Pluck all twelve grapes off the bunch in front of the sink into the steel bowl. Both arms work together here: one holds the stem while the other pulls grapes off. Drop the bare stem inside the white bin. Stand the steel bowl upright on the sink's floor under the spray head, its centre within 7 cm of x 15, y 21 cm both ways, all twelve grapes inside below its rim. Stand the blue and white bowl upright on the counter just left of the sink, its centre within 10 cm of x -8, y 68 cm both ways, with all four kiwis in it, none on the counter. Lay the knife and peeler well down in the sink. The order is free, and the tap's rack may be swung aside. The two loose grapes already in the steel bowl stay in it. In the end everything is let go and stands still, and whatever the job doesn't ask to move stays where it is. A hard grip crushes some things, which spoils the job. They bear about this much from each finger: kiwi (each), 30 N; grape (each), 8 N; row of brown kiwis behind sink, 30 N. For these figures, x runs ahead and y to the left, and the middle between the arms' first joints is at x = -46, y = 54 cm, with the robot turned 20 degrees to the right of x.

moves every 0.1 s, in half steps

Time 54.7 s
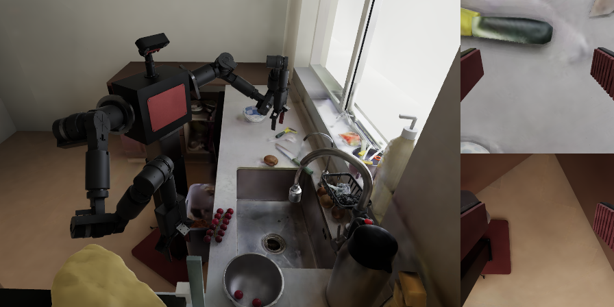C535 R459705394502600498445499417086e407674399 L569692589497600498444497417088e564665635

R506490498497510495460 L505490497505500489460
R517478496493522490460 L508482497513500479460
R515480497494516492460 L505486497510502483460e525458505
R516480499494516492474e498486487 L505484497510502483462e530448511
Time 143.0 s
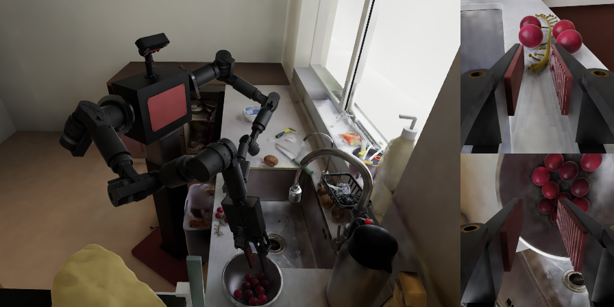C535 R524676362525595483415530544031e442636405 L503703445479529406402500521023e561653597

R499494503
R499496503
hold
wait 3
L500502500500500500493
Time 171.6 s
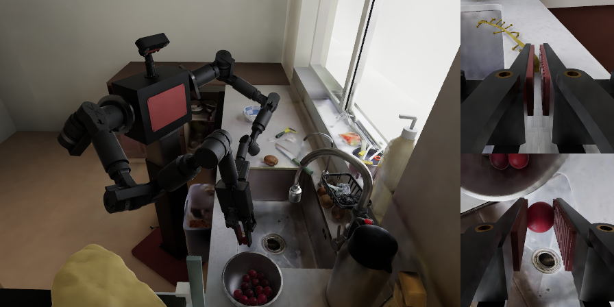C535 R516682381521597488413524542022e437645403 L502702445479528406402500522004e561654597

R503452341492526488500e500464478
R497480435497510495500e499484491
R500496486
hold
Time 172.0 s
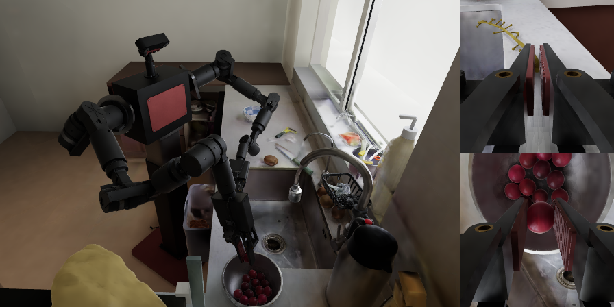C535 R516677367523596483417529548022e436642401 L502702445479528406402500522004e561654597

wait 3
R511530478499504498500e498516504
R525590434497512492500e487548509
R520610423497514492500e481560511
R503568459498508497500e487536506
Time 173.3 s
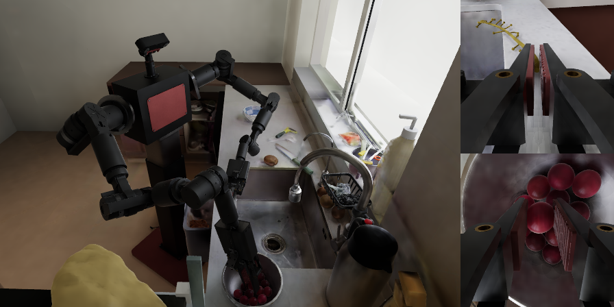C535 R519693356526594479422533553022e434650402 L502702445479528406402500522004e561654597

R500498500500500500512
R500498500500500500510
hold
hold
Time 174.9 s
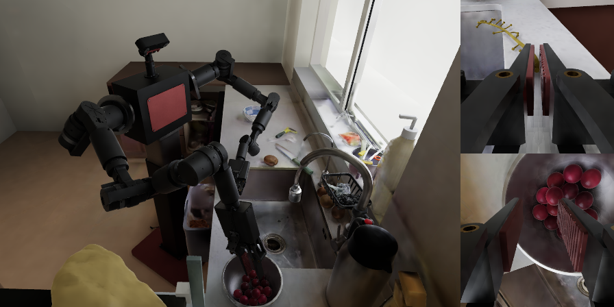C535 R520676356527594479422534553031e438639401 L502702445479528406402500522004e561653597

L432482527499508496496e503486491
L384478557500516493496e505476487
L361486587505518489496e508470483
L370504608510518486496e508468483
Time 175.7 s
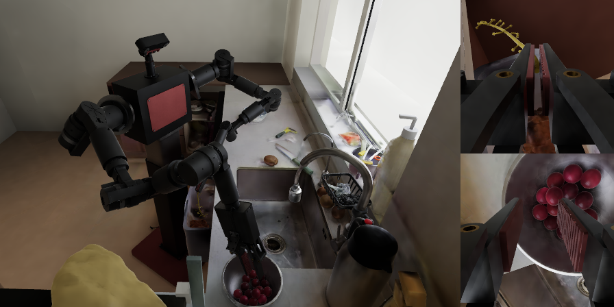C535 R520676356527594479422534553031e438639401 L469703471468539413408510538004e563646593

hold
hold
hold
L501522530509502503497e508502519
L502556591526504509497e523502555
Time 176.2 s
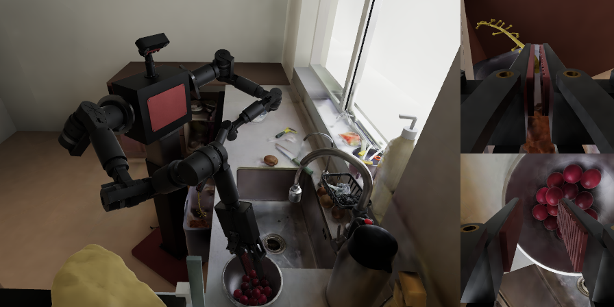C535 R520676356527594479422534553031e438639401 L469706476467542416409507540004e564646595

L500558607530504511497e527500564
L502532559516502506497e515500536
L503508515
hold
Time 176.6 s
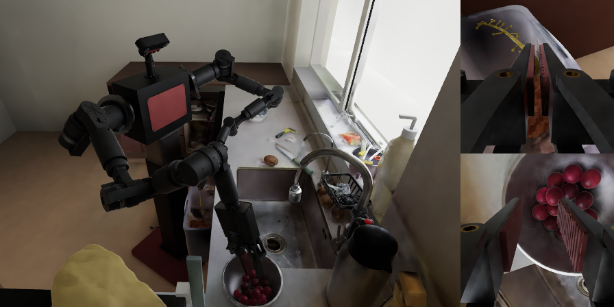C535 R520676356527594479422534553031e438639401 L469713487464550421409499541004e567646602

hold
hold
L500500500500500500531
L500498500500500500531
L497492499500500500527
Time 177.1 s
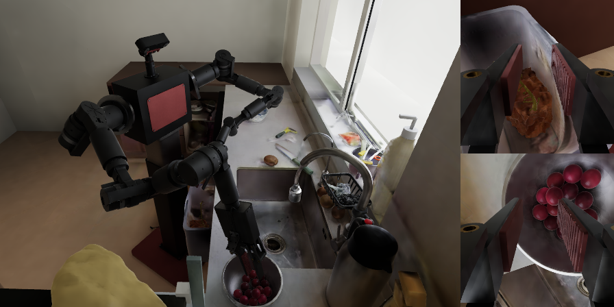C535 R520676356527594479422534553031e438639401 L468713487463550421409499542029e567646602

L500490500500500500508
L502494499
hold
hold
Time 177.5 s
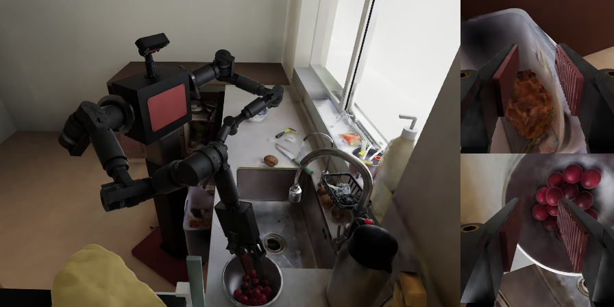C535 R520676356527594479422534553031e438639401 L468711487463550421409499542033e567645602

hold
hold
L504496495501496502500e499498496
L512484482502488506500e498496489
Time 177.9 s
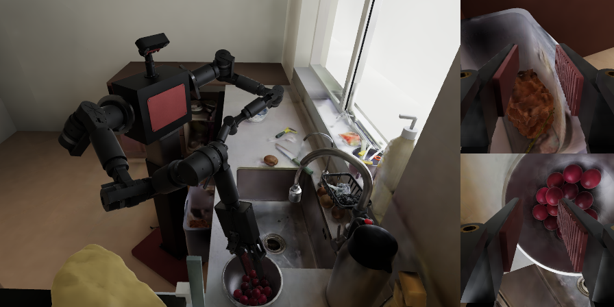C535 R520676356527594479422534553031e438639401 L470711486465550421408498539033e567645601

L521470466503480512500e495494479
L529458454507470517500e491490470
L534450450510462522500e486488459
L534446455514458527500e483484451
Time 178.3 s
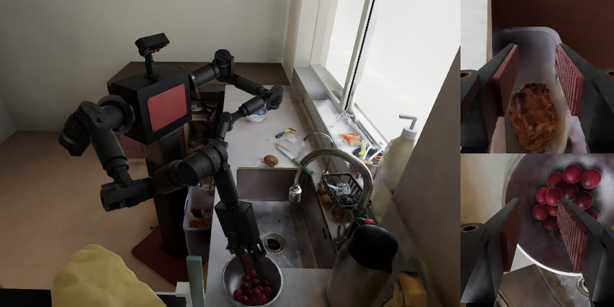C535 R520676356527594479422534553031e438639401 L477703477478551417403483515033e565643594

L535450466516454528500e481480448
L534458482519452528500e476478444
L526466502522452529500e473476443
L519476524524454525500e469472441
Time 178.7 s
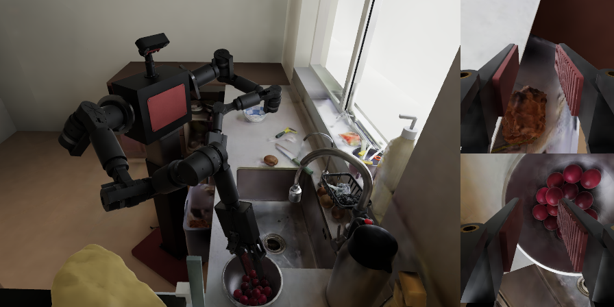C535 R520676356527594479422534553031e438639401 L485696475496561421410464476033e560638584

L510482544526456521500e467470440
L505488560528460517500e466470443
L499490573528466512500e465472449
L499490580526470506500e467472455
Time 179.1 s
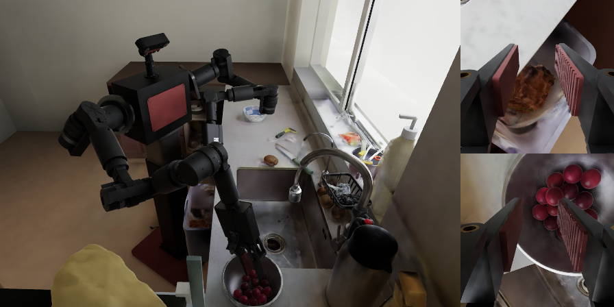C535 R520676356527594479422534553031e438639401 L487694488510576436426462444033e554633573

L500490582526474502500e466474458
L501488577521480498500e471476464
L503488565517486496500e478480474
L499494552513490498500e486466480
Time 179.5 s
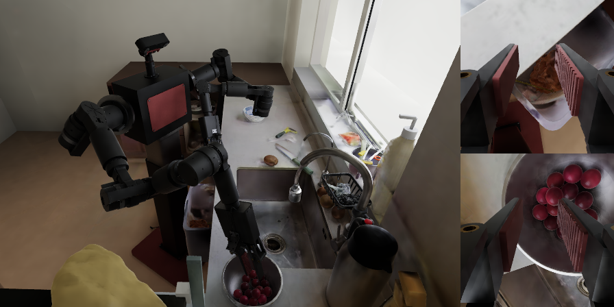C535 R520676356527594479422534553031e438639401 L489692503519584450435472429033e548633567

L500494529506494498500e497460488
L498496511e504460495
L496500505e512448499
Le516438499
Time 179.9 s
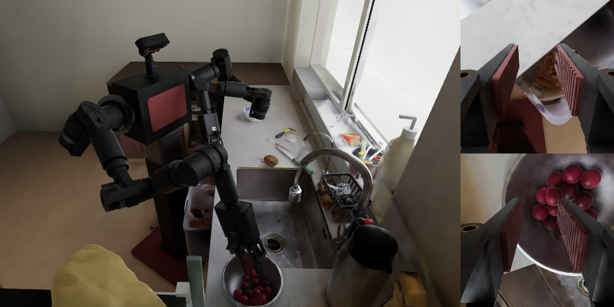C535 R520676356527594479422534553031e438639401 L489691505520585451436474428033e545635566

Le519434499
Le519430499
Le519430499
L514502507504496502500e511504509
L552510530510486508500e534510532
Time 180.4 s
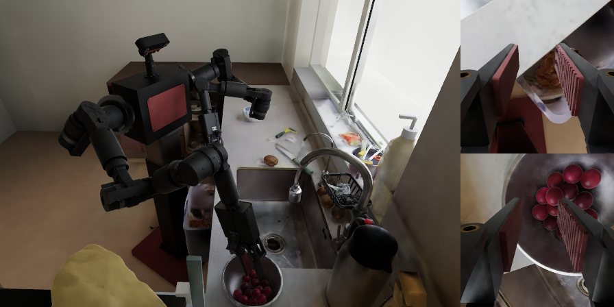C535 R520676356527594479422534553031e438639401 L491692507520586453438474426033e547636568

L599518563520470515500e562518566
L634524600529458521500e586514598
L652520631533450524500e592516628
L651516661534448525500e589518652
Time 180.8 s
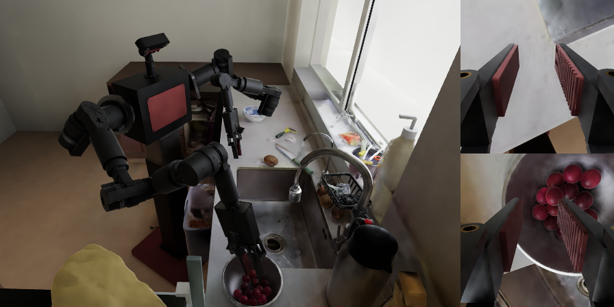C535 R520676356527594479422534553031e438639401 L517696529516596477465484408033e562640588

L636506681532448526500e577510670
L616492687531452525500e561500674
L590480678526458521500e542488665
L564474655521466517500e526482645
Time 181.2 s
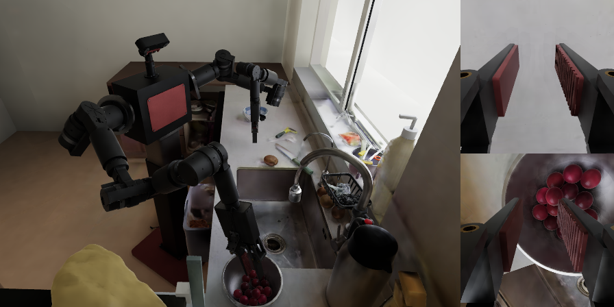C535 R520676356527594479422534553031e438639401 L538694565503600501497501400033e574640619

L543474620515474511500e513482612
L524482574507484507500e504486570
L509492530502494503500e501494530
L503500508
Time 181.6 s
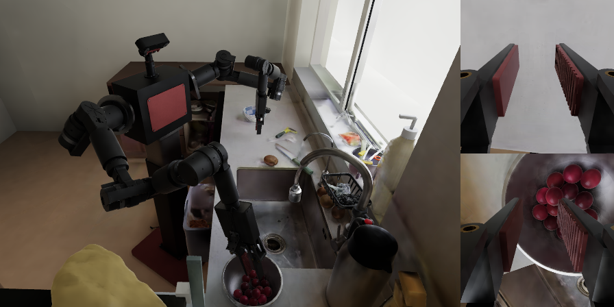C535 R520676356527594479422534553031e438639401 L542691578499600506506506400033e575638633

hold
hold
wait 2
L528494556514484503500e499494537
L576472683540450509500e490472620
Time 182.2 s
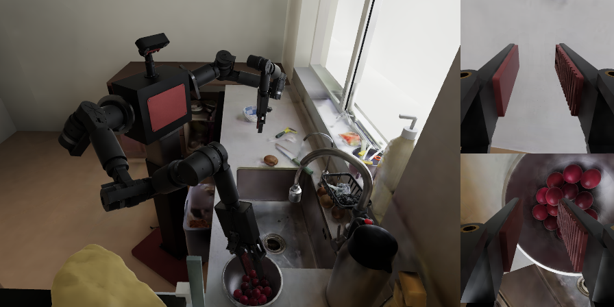C535 R520676356527594479422534553031e438639401 L546690587496599514515514402033e575636639

L589434776558426514500e475444679
L557424737550440512500e471438648
L522458611523472506500e483464567
L504490527506492501500
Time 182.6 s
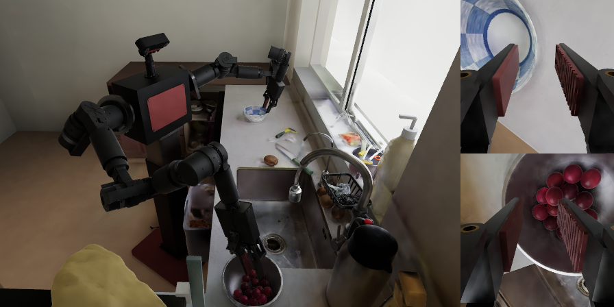C535 R520676356527594479422534553031e438639401 L556679623482592535542540419033e571628662

hold
hold
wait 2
L498510504
L496522508
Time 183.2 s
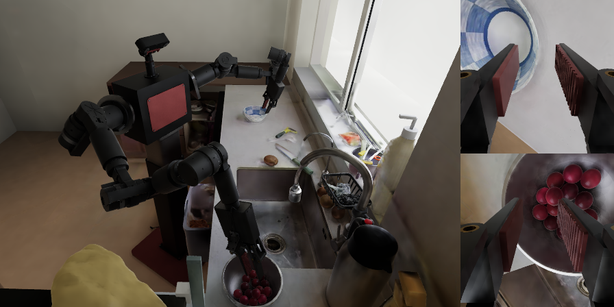C535 R520676356527594479422534553031e438639401 L556681623481592535543540419033e570628663

L496516508
L496516508
L497522509e491490523
L497516509e492488517
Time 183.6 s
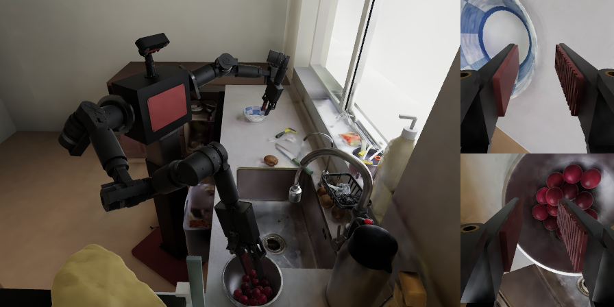C535 R520676356527594479422534553031e438639401 L555684625481592535543540419033e569628666

L497516509
L495522511
L497516507
L496516508
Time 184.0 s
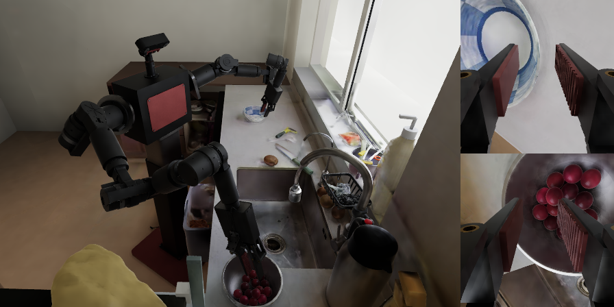C535 R520676356527594479422534553031e438639401 L554688626481592535543540419033e568628669

L494524509
L496516508
L497516509
L497522509
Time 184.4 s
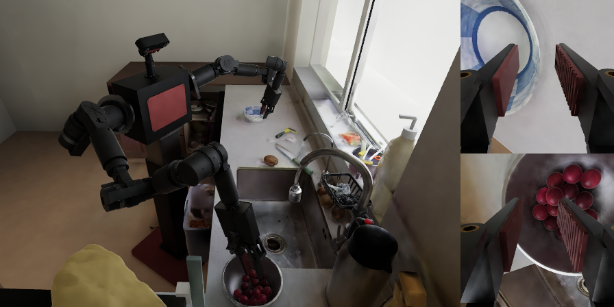C535 R520676356527594479422534553031e438639401 L554692628481592535543540419033e566628671

L496516508
L496512505
L496514505
L498510504500500500492
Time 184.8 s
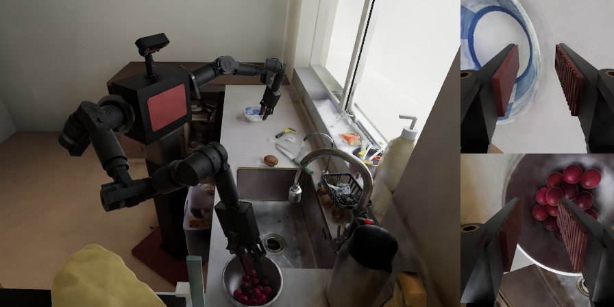C535 R520676356527594479422534553031e438639401 L553695629481592535543540419032e565628673

L499504503500500500492
L500500500500502500484
L500500500500502500485
L500500500500500500487
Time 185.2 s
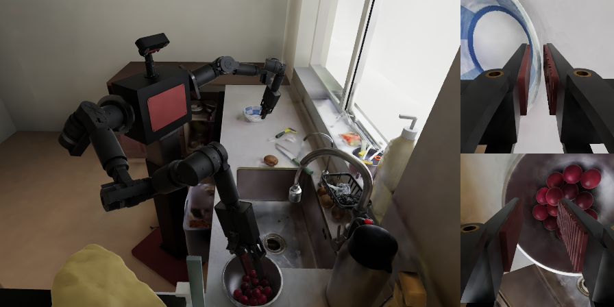C535 R520676356527594479422534553031e438639401 L553695629481592535543540419008e565628673

L500500500500500500492
L500500500500500500495
L500500500500500500496
hold
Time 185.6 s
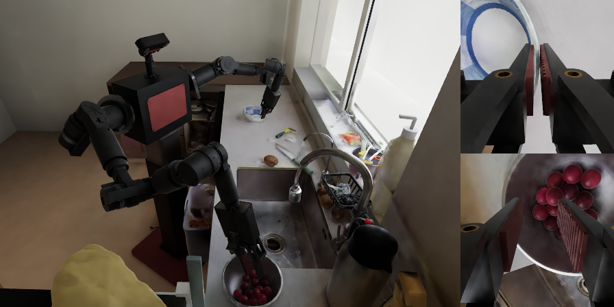C535 R520676356527594479422534553031e438639401 L553695629481592535543540419005e565628673

L500488500
L500476500
L502480499
L502480499
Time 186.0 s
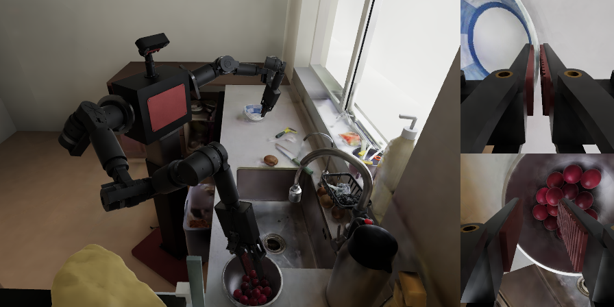C535 R520676356527594479422534553031e438639401 L553692629481592536542540419005e566627673

L500474500
L501480502
L500478500
L500474500
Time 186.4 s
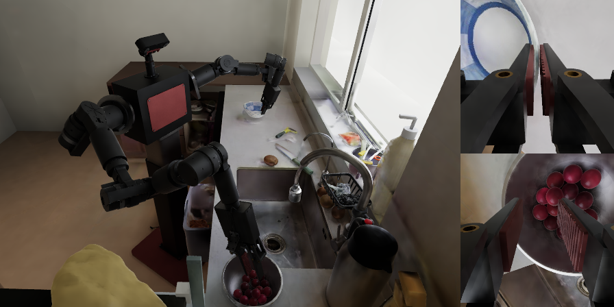C535 R520676356527594479422534553031e438639401 L553687629481592536542540419005e566626672

L502480499
L502492499
hold
hold
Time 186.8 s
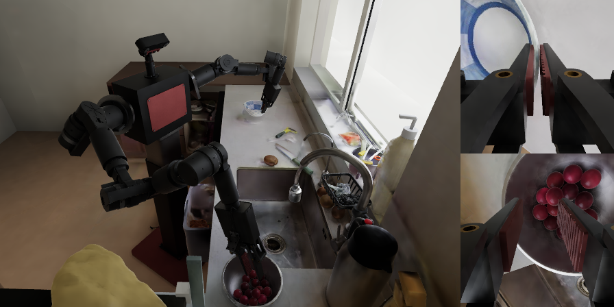C535 R520676356527594479422534553031e438639401 L553685629481592535542540419005e567626670

hold
L500502493499498503496e505510489
L496512466502498511496e515536458
L493522432504500519496e530564412
L487524403507504524496e534578368
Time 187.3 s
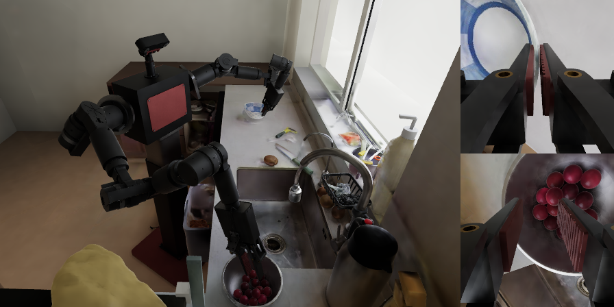C535 R520676356527594479422534553031e438639401 L552688620473589537540546420005e570633659

L482516381511508524496e530572332
L479500374516516520496e519552311
L480486383518520512496e505526312
L483478405518518505496e493506345
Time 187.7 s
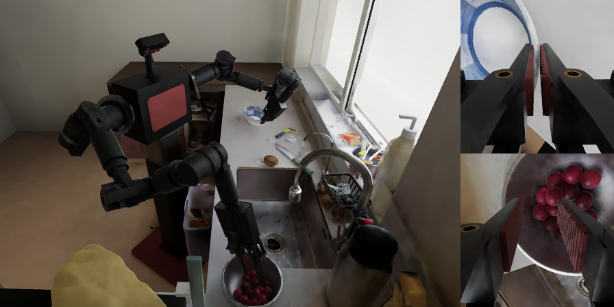C535 R520676356527594479422534553031e438639401 L549688598467580551526559424005e574643627

L489482437512512499496e492498399
L494490473504506499496e495498457
L498498494
hold
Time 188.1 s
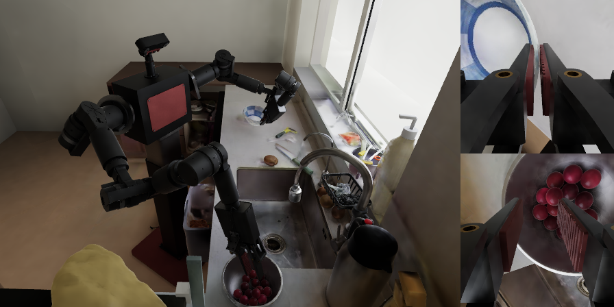C535 R520676356527594479422534553031e438639401 L548686593469578555524562425005e572642614

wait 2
L496504466496498498496e497498478
L485514386489492491496e486492422
L470518300480486482496e465478364
L461510258474486476496e446462336
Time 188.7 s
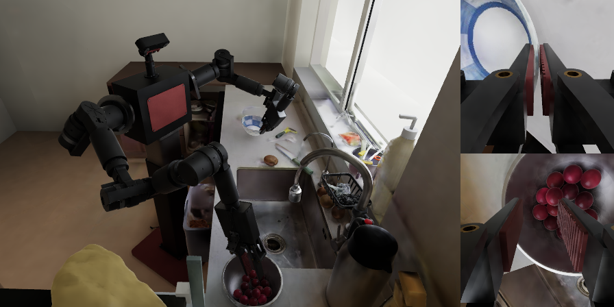C535 R520676356527594479422534553031e438639401 L544689565473585545534552422005e568640599

L459496276475490474496e438452349
L470490349484494480496e449460397
L485494435493500490496e474480455
L495498486
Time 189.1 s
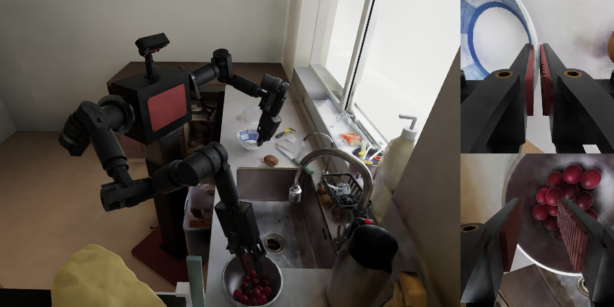C535 R520676356527594479422534553031e438639401 L539688539482592535543540419005e560633580

hold
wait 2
L500510500
L500518500
L500522500
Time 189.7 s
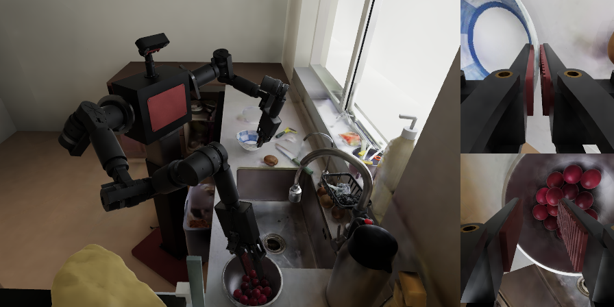C535 R520676356527594479422534553031e438639401 L539690539482592535543539419005e560634581

L500522500
L500518500
L500512500
L500510500
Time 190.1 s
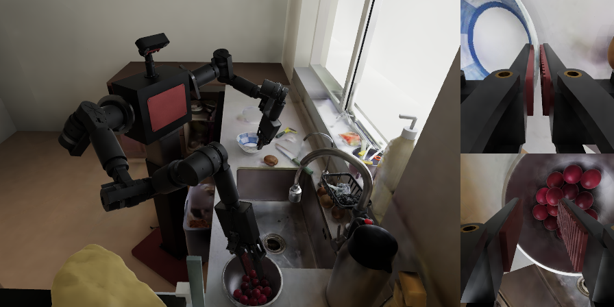C535 R520676356527594479422534553031e438639401 L540693539482592535543539419005e560636581

L499510498
L500506500500500500522
L500502500500500500522
L500500500500500500520
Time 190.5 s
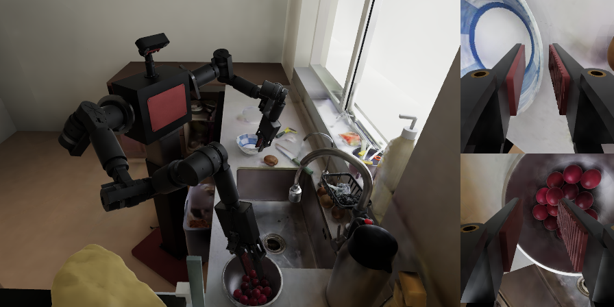C535 R520676356527594479422534553031e438639401 L540694539482592535543539419023e560636581

L500502500500500500505
hold
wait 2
L502488496
L503478491
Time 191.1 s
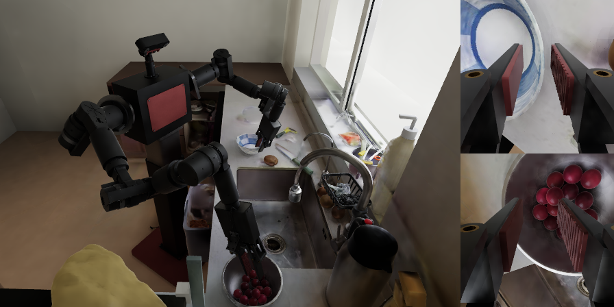C535 R520676356527594479422534553031e438639401 L540693539482592536543540419025e560636581

L504482492
L504482492
L505478489
L502482492
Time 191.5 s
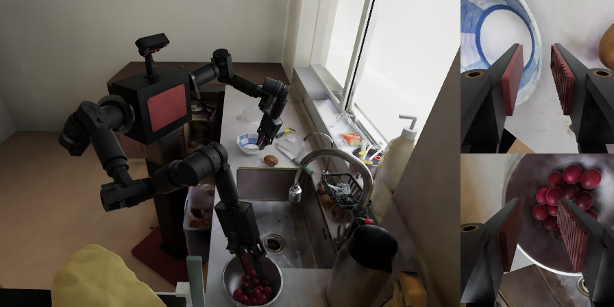C535 R520676356527594479422534553031e438639401 L541689538482592535543540419025e559633579

L503482493
L504478492
L504484492
L503482493498500501539
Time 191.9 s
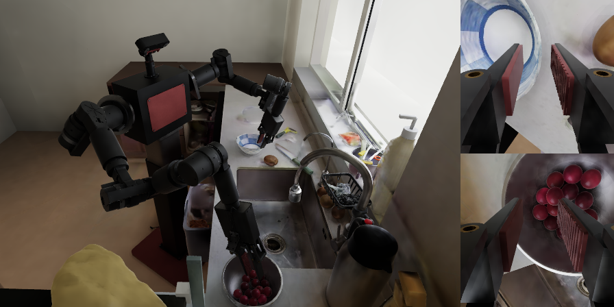C535 R520676356527594479422534553031e438639401 L541685536482592535543540419030e559630577

L501476494500500500539
L501482497500500500529
L501494497500500500510
hold
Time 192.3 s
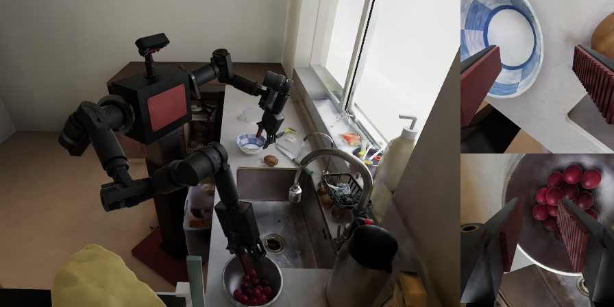C535 R520676356527594479422534553031e438639401 L542683536481592535543540419063e559628577

hold
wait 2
L506502491495508496500e504494502
L524508467481530486500e512478511
L541516443469556475500e519460521
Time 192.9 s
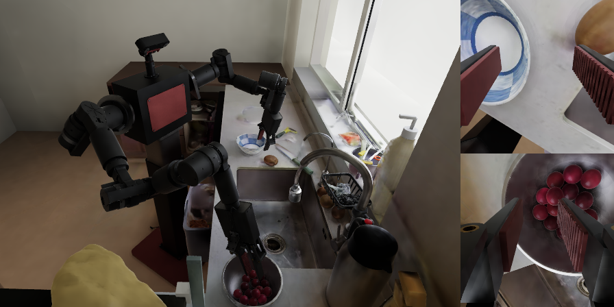C535 R520676356527594479422534553031e438639401 L544684531492595529530530410063e560625578

L545520435467574469500e524450527
L538526445475580471500e523448530
L524528464484572477500e519456528
L513522484493548486500e515472521
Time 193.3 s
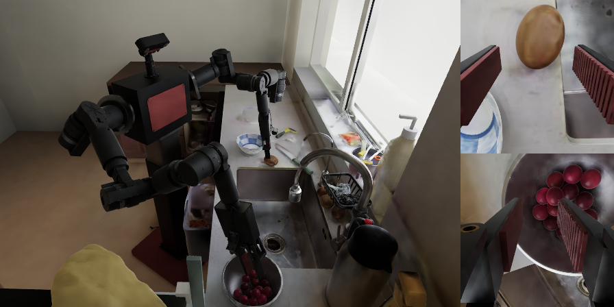C535 R520676356527594479422534553031e438639401 L550689521519598510483513402063e564617583

L508510497498518494500e507488510
L504502499
L502498499
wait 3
L503512501
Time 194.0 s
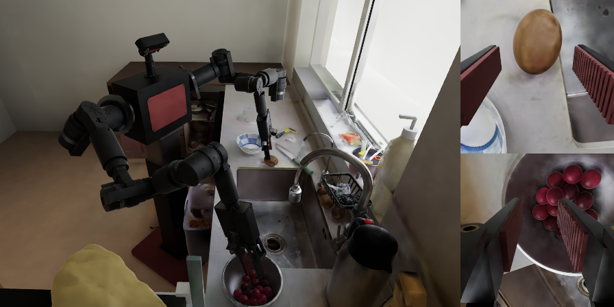C535 R520676356527594479422534553031e438639401 L550690521521597508478513403063e564616584

L507524503
L504518502
L507518503
L508524502
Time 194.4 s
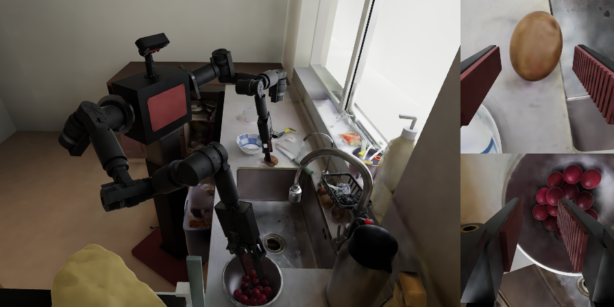C535 R520676356527594479422534553031e438639401 L552694521521597508479513403063e565617585

L507520503
L504520502
L506524501
L506518501
